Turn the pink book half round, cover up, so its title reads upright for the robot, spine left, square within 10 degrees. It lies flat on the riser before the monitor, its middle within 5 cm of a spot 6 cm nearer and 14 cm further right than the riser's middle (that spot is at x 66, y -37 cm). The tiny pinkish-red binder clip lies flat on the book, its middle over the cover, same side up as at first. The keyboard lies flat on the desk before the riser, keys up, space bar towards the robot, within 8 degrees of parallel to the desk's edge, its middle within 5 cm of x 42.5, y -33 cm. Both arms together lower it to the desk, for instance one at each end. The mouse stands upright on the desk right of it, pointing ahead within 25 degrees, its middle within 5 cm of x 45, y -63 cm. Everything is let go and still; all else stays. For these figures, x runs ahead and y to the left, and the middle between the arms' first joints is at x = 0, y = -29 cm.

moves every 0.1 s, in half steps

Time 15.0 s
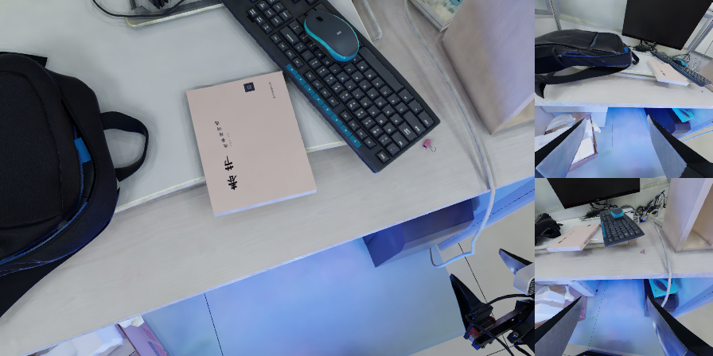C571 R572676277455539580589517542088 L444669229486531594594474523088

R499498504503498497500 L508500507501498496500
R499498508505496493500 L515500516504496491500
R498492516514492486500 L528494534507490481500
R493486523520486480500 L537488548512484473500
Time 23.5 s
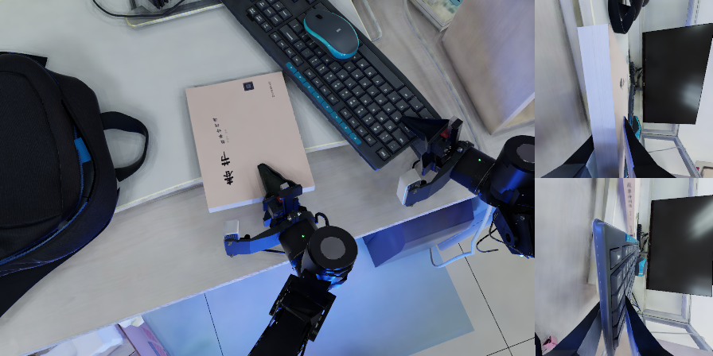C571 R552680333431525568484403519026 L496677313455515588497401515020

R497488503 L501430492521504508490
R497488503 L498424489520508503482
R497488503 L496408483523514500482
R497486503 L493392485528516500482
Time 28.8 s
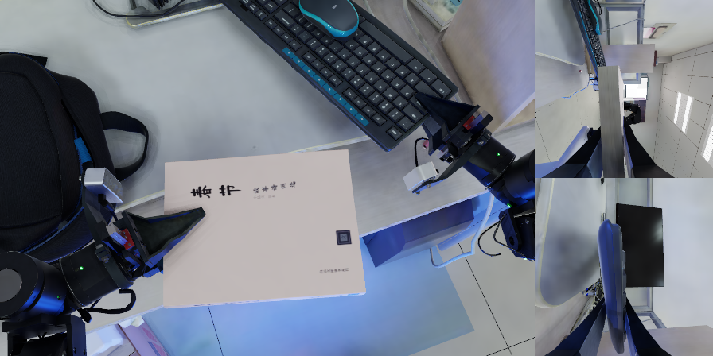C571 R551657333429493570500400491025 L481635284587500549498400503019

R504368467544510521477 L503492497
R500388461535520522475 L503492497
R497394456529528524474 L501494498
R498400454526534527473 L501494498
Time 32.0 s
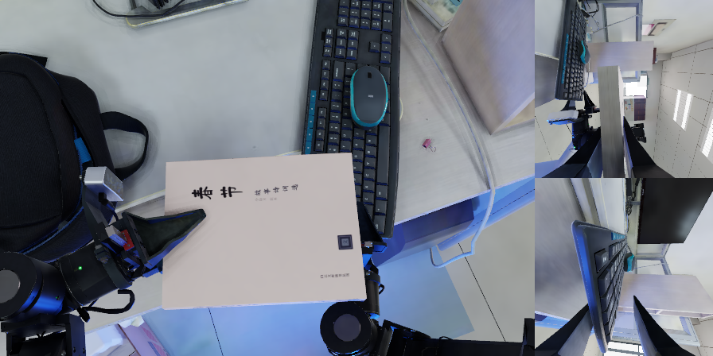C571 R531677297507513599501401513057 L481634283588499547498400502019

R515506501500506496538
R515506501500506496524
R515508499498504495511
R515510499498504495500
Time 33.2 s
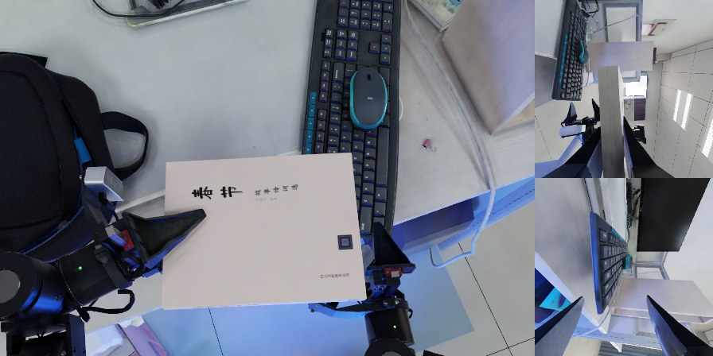C571 R536674286488514598499401514087 L481634283588499547498400502019

R521474484500460496500
R518470498502458494500
R519470505503456493500
R516470504503454493500
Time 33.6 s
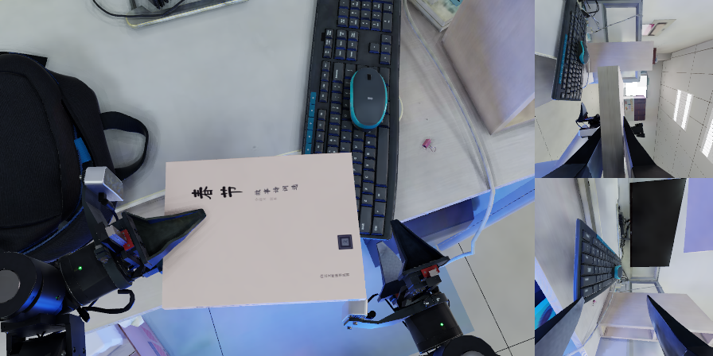C571 R539664286462510592499401510087 L481634283588499547498400502019

R514478503502454490500
R513484500500454489500
R510488497498452489500
R508490496496450488500
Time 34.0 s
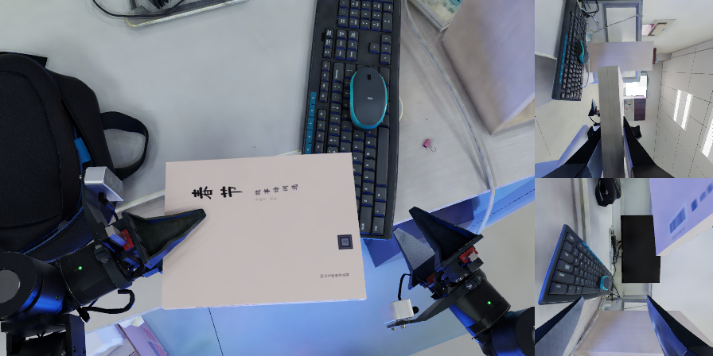C571 R542655288438506578497400505087 L481634283588499547498400502019

R497488497493450489500
R486482497494452493500
R477478498493452495500
R472474500493452497500
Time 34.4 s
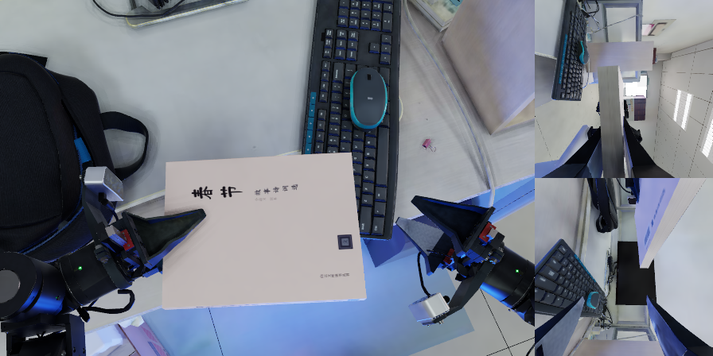C571 R540646289418505557495400501087 L481634283588499547498400502019

R470470499493452497500
R470468499491454496500
R472468500491454496500
R473470503490454498500
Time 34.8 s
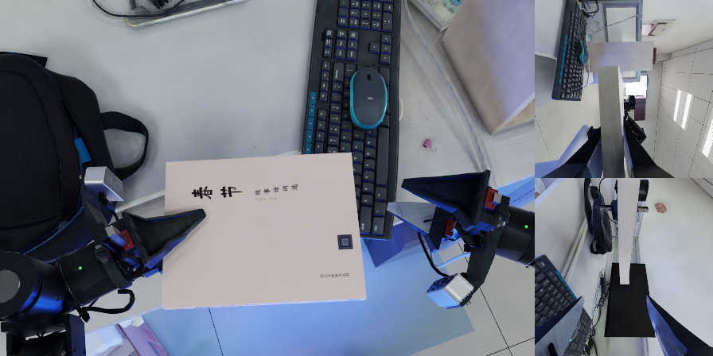C571 R534634290405504530496400499087 L481634283588499547498400502019

R476474502490458498500
R478474500492462499500
R485488501490472498500
R491500501489480496500
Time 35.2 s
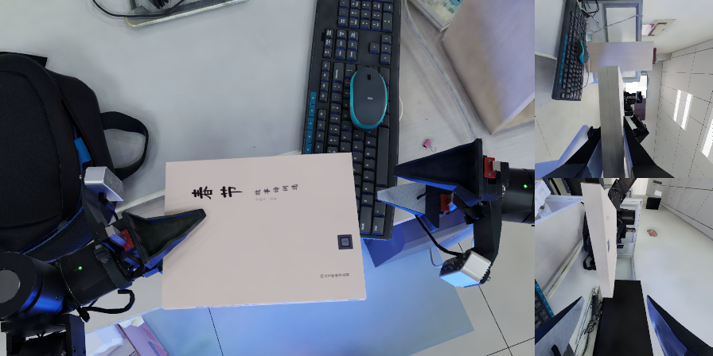C571 R530627290400502508497400497087 L481634283588499547498400502019

R497510501489490496500
R502516501489498496500
R503518503489500496500
R503518503490502498500
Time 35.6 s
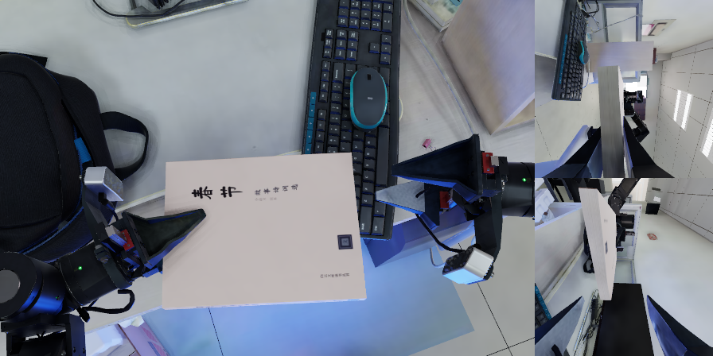C571 R529626290400503505497400497087 L481634283588499547498400502019

R503518503490502498500
R503518503490502498500
R502518505489502496500
R502518505489502496500
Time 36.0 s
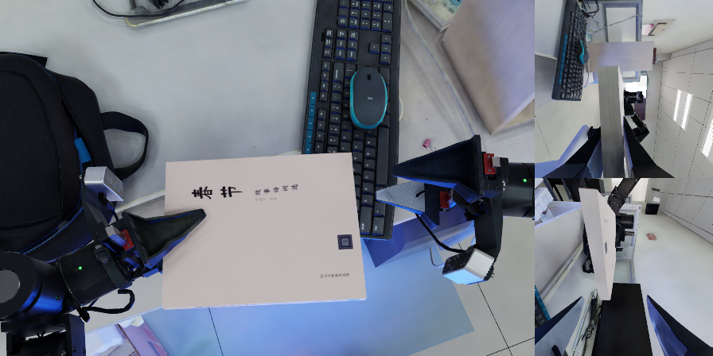C571 R529626290400503505497400497087 L481634283588499547498400502019

R502520505489502496500
R502518505489502496500
R503518503489502496500
R502516505490502498500
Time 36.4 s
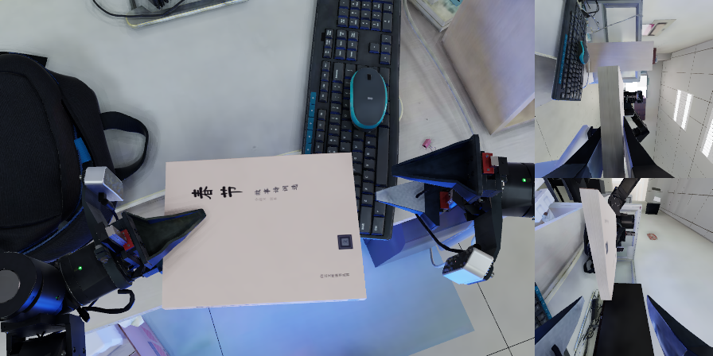C571 R529626290400503505497400497087 L481634283588499547498400502019

R502516505490502498500
R503516503491502496500
R503520503489502496500
R502520505489502496500
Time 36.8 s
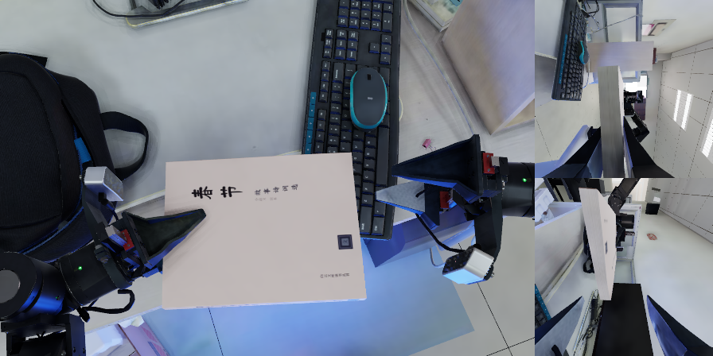C571 R529626290400503505497400497087 L481634283588499547498400502019

R504518506490502498500
R504518506490502498500
R503518503489502496500
R503520503487502495500
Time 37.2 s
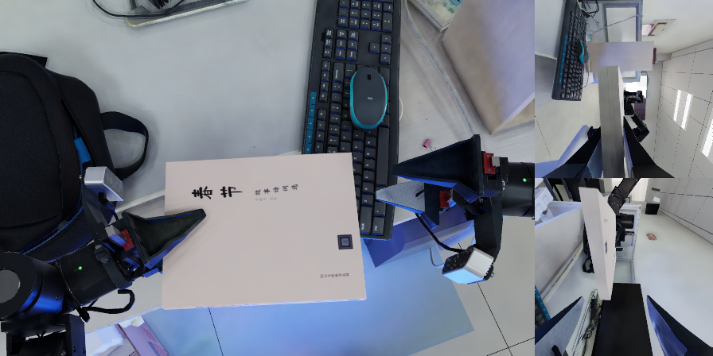C571 R529626290400503505497400497087 L481634283588499547498400502019

R503518503489502496500
R503514503491502496500
R503514503491502496500
R502516505490502498500
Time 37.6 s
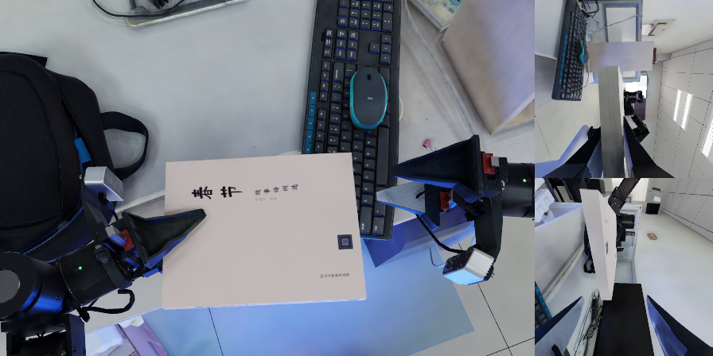C571 R529626290400503505497400497087 L481634283588499547498400502019

R502516505490502498500
R502516505490502498500
R502520505489502496500
R502520505489502496500
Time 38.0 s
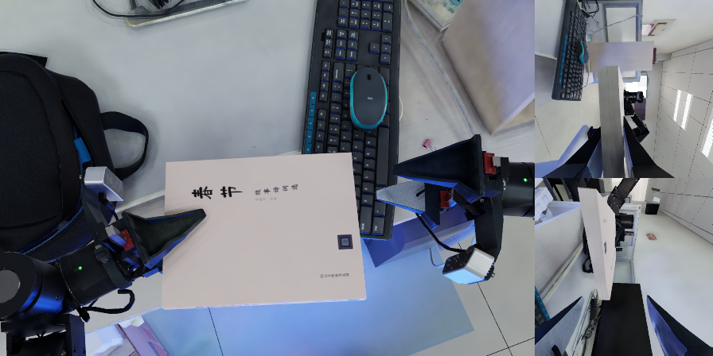C571 R529626290400503505497400497087 L481634283588499547498400502019

R502520505489502496500
R502518505489502496500
R502518505489502496500
R502518505490502498500
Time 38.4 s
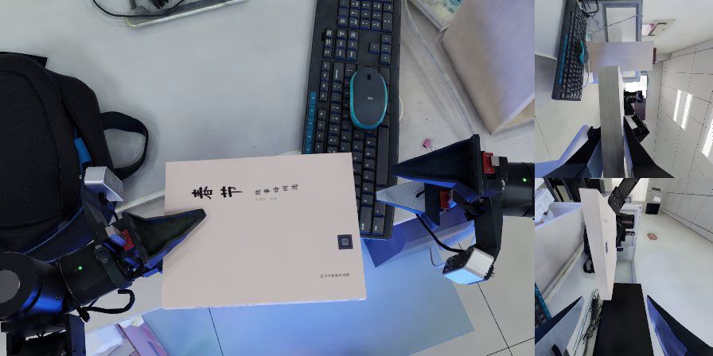C571 R529626290400503505497400497087 L481634283588499547498400502019

R502516505490502498500
R504518506490502498500
R505520504489502496500
R503520503489502496500
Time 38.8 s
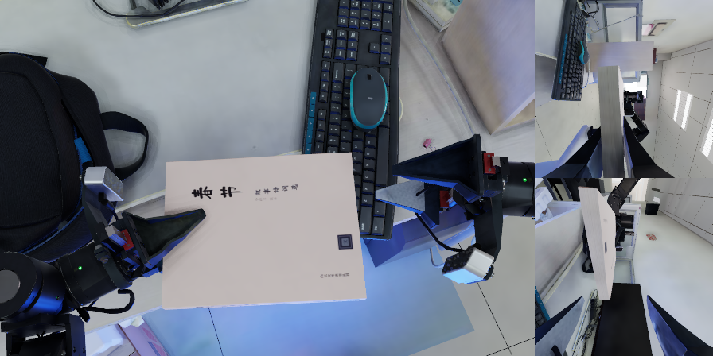C571 R529626290400503505497400497087 L481634283588499547498400502019

R503520503489502496500
R503516503489502496500
R503518503489502496500
R502516505490502498500
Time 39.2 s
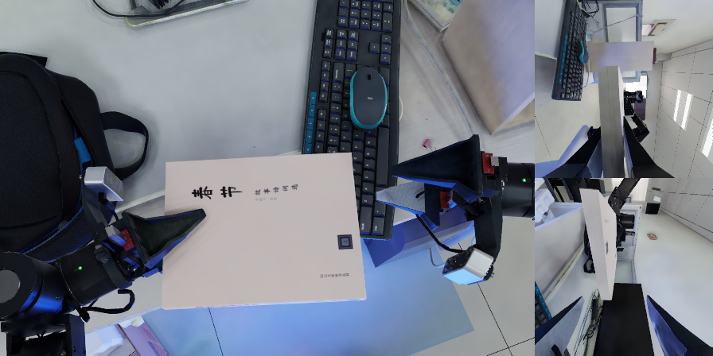C571 R529626290400503505497400497087 L481634283588499547498400502019

R502516505490502498500
R503516503491502496500
R503520503489502496500
R503520503489502496500
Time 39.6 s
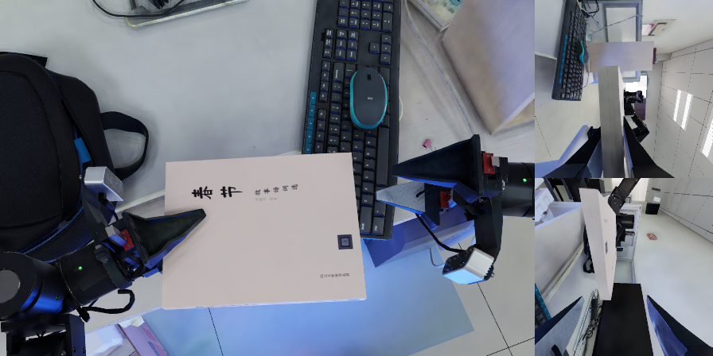C571 R529626290400503505497400497087 L481634283588499547498400502019

R502518505490502498500
R502518505490502498500
R503518503489502496500
R503520503487502495500
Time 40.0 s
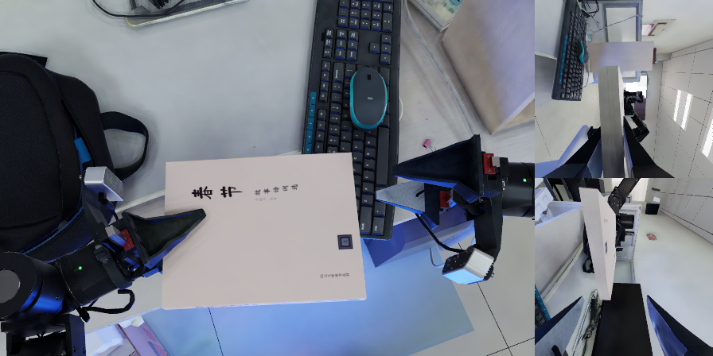C571 R529626290400503505497400497087 L481634283588499547498400502019

R502518505489502496500
R502514505491502496500
R504514506490502498500
R504516506490502498500
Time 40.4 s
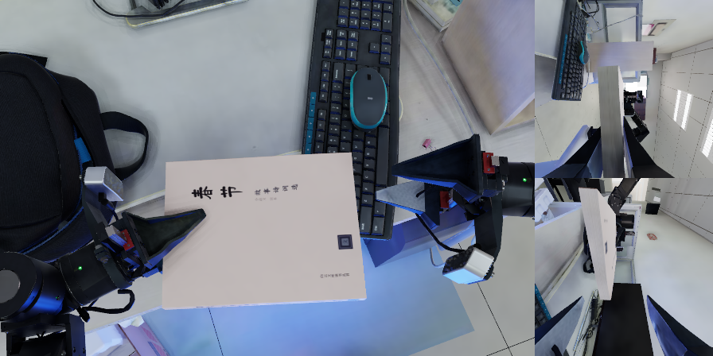C571 R529626290400503505497400497087 L481634283588499547498400502019

R503516503491502496500
R503520503489500496500
R503520503489502496500
R503518503490502498500
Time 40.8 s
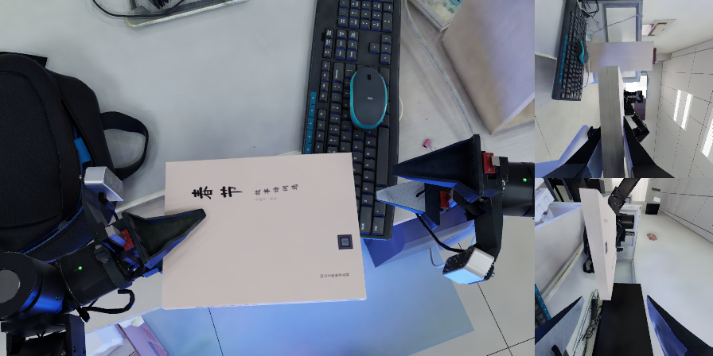C571 R529626290400503505497400497087 L481634283588499547498400502019

R503518503488502498500
R502518505489502496500
R502518505489502496500
R502518505489502496500
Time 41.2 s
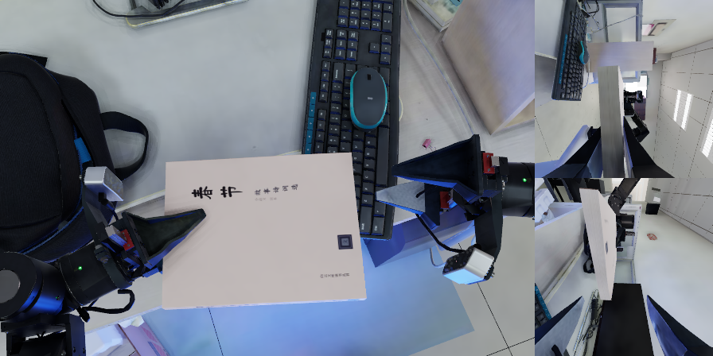C571 R529626290400503505497400497087 L481634283588499547498400502019

R502516505490502498500
R503516503490502498500
R502516505491502496500
R502520505489502496500
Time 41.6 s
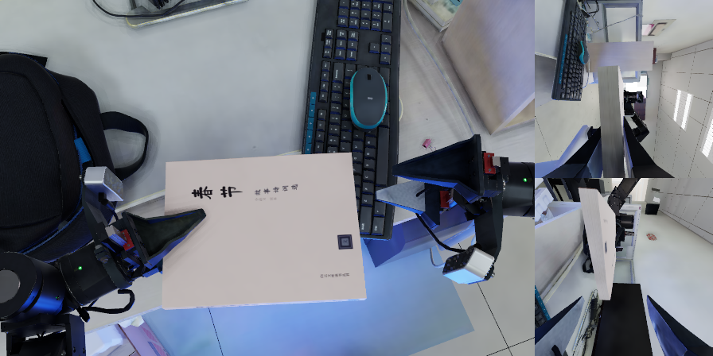C571 R529626290400503505497400497087 L481634283588499547498400502019

R502520505489502496500
R502518505489502496500
R502518505489502496500
R502516505490502498500
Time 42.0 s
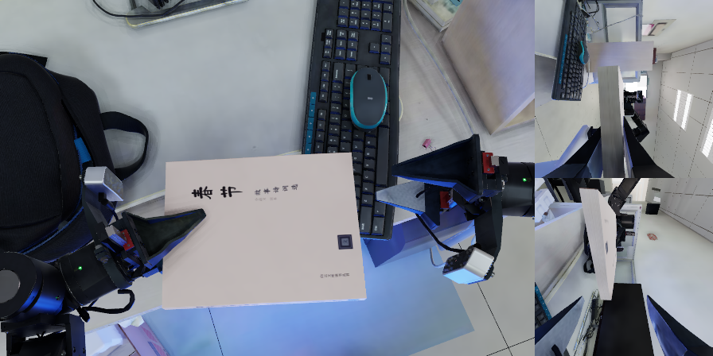C571 R529626290400503505497400497087 L481634283588499547498400502019

R502516505490502498500
R503518503490502498500
R503520503489502496500
R502520505489502496500
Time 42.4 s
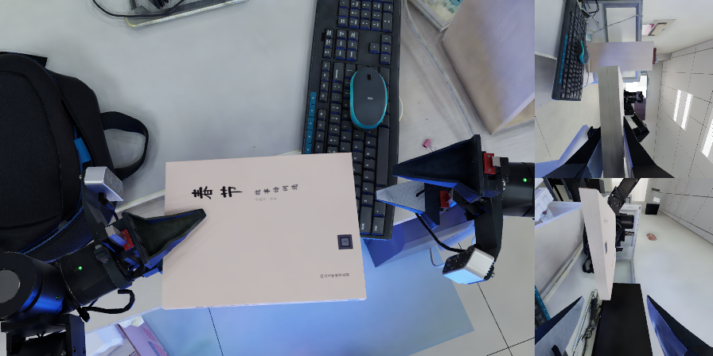C571 R529626290400503505497400497087 L481634283588499547498400502019

R504520506489502496500
R504516506491502496500
R502516505489502496500
R498520495490502498500
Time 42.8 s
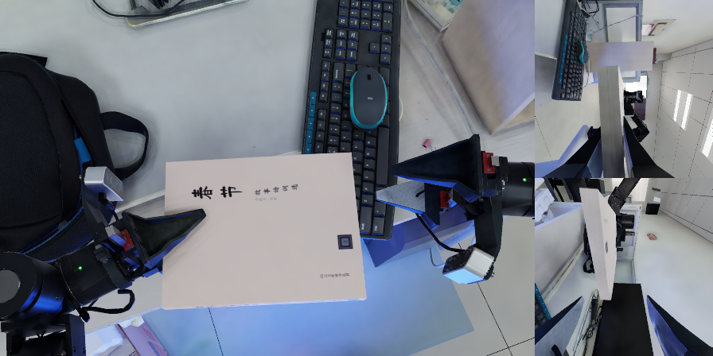C571 R529626290400503505497400497087 L481634283588499547498400502019

R493524485490504498500
R481528465489508500500
R472532451489512502500
R458532452490512503500
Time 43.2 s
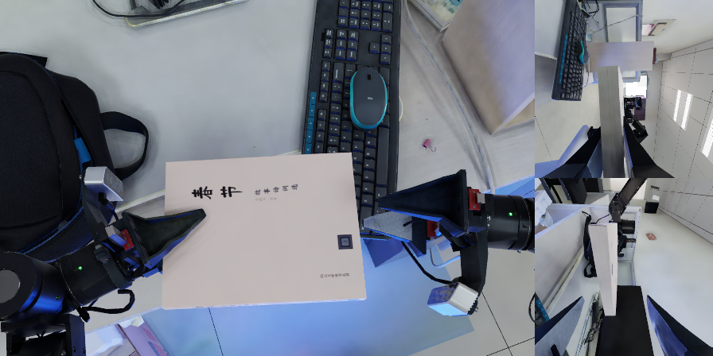C571 R525629281400501507499400497087 L481634283588499547498400502019

R450530462491510501500
R449526483490508498500
R451524499491504496500
R464522510491504496500
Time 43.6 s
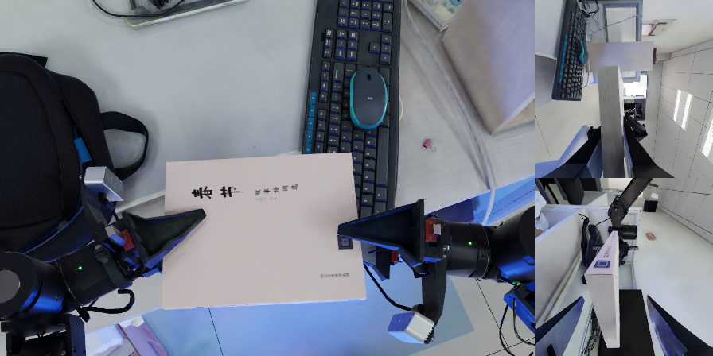C571 R515631276400500508500400498087 L481634283588499547498400502019

R477518511493502497500
R490514509493502497500
R495516507491502495500
R500516506491504495460
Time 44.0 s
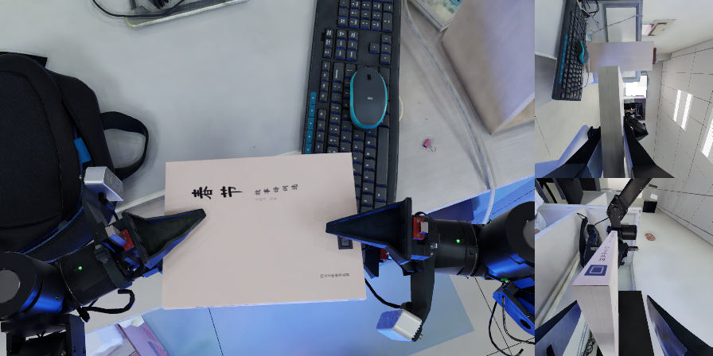C571 R513631277400499508501400497080 L481634283588499547498400502019

R500520506491504495460
R502520507491504495460
R502520507491502495460
R502520507491502495460
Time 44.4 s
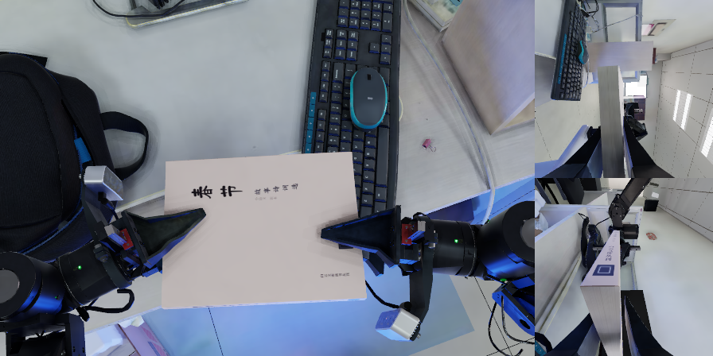C571 R512632277400500508500400499023 L481633283588498547497400502019

R502514505493502497474
R502508505494502498481 L501504498
R502508505496502499481 L501504498
R502508505494502498481 L501504498
R502508505 L500504500499500502534
R502508505 L501504498499500502534
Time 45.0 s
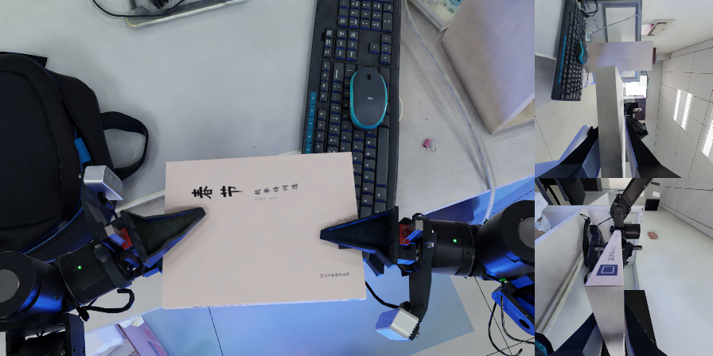C571 R513633277400502508498400501020 L481633283588499547498400501035

R502506505 L500502500500500500526
R502500505 L500504500498500499507
R500498504 L500504500
R500496504 L500506500
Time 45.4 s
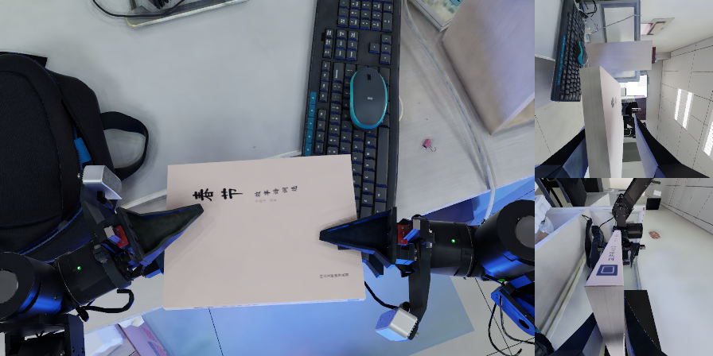C571 R513634277400503508497400502020 L481633283588498547498400500052

R500496504 L500506500
R502496505 L492506493496496500506
R502494505 L484506485496490500506
R500494504 L464506470497478501517
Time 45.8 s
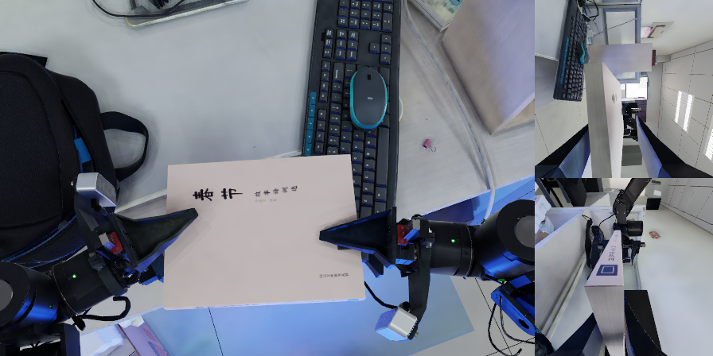C571 R512634277400503508497400502020 L479633281586499551498400501060

R501494503 L451506460499470504514
R500490511501508503490 L448504457502470511517
R499488515501514503490 L453506461504472517511
R499488515501512503490 L473510475502484511506
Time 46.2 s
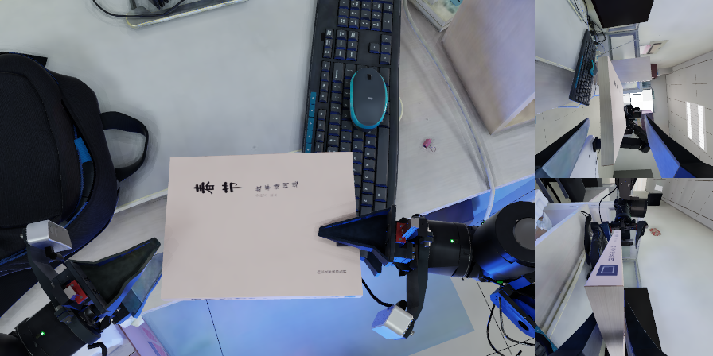C571 R512634278401503513497400502020 L470632273575503566505400498080

R499482521503520503490 L479514481506488519500
R496476526502528505490 L479514477510488530500
R497478525502522505490 L486512482508490524500
R500478522502516505490 L489514483506492524505
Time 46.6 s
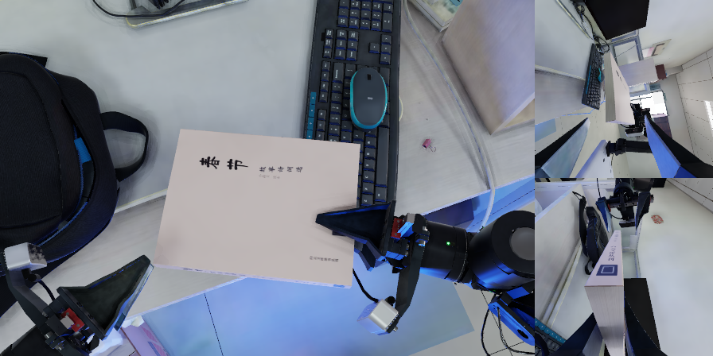C571 R512633282403503525497400503020 L467632269569509571521402492081

R499478515502512505490 L487516482506492524505
R498478512504510506490 L486512482508492524500
R501480509505508504490 L489514485505494521500
R502480505505504504490 L490514486504496518500
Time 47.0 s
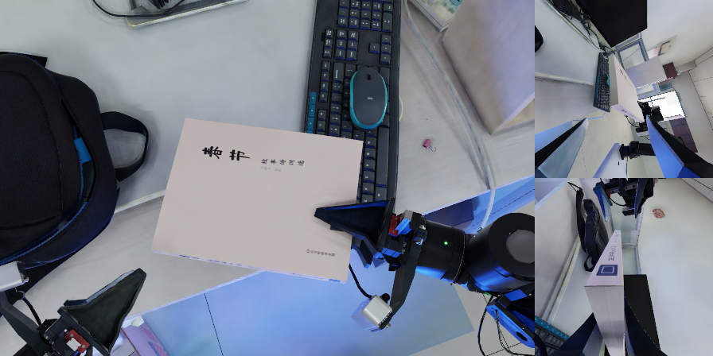C571 R511633283405504529497400503020 L464632267563514576535407488085

R501480503505502504490 L492512486504496517500
R499480502504502506490 L492512486505496515500
R499478502504500506490 L493512489503496514500
R501478503504500506490 L493510491502496511500
